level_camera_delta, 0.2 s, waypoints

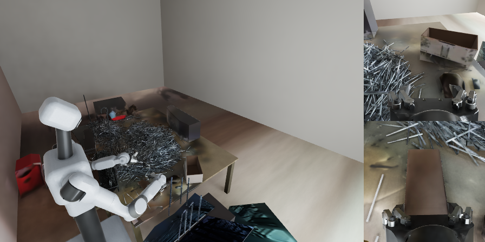R -289 1254 1120, -40 82 42, 72 -1 69, 82. L -265 1072 1253, 74 55 39, 47 0 -88, 80. Camera 1263, 0 45 90, 100 0 0

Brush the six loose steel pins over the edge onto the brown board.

R495488486499500500458 L501508465497504511496
